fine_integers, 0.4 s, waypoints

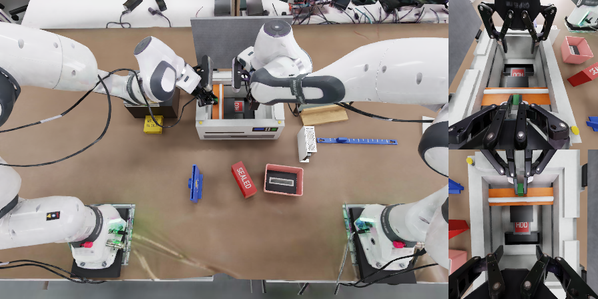R 465 -56 143, 1 10 -100, 100 -3 0, 75. L 470 93 132, 0 -53 -85, -100 1 0, 14. Camera -14 35 938, 32 2 -95, 0 -100 -2
46473,-5617,14302,-22061,-21380,-1135,7536,46956,9310,13174,18968,-19113,5491,1445

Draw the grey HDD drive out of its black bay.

46534,-4304,13365,-21574,-21350,-1403,7568,46906,9340,13171,19002,-19138,5464,3
